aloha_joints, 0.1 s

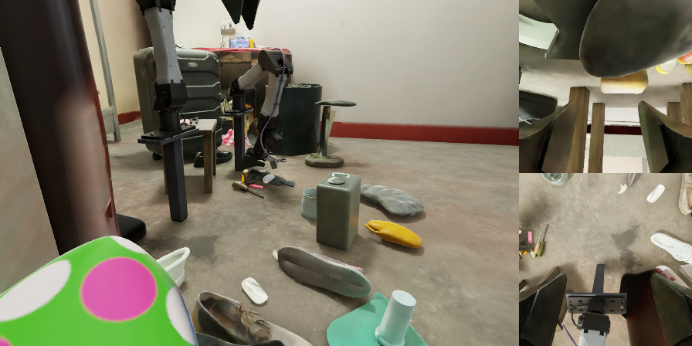R joints -10 84 109 -87 -5 -9, 270 -317 609, 47 1 -88, 1 -100 -1, 87. L joints -36 153 45 1 14 -46, 78 141 74, -38 -4 -93, 20 -98 -4, 62. Camera 545 -1024 490, -30 89 -34, 95 32 0
[-0.623, 2.677, 0.785, 0.020, 0.251, -0.795, 0.71, -0.178, 1.469, 1.907, -1.526, -0.095, -0.163, 1.00]

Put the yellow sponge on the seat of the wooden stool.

[-0.641, 2.683, 0.799, 0.068, 0.250, -0.804, 0.71, -0.178, 1.469, 1.907, -1.526, -0.095, -0.163, 1.00]
